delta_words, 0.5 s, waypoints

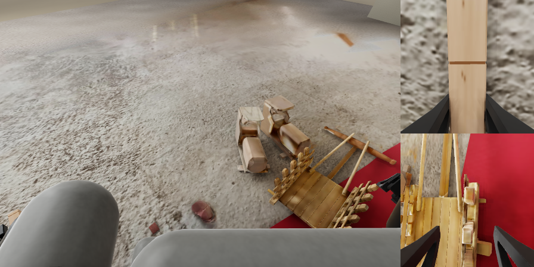R 602 584 304, 13 82 56, 62 38 -69, 57. L -562 743 146, -23 95 22, 74 2 67, 34. Base. Camera 770, 0 72 69, 100 0 0

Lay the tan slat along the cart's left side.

R right 0 open 1 L right 1 away 2 tipaway 0 open 19
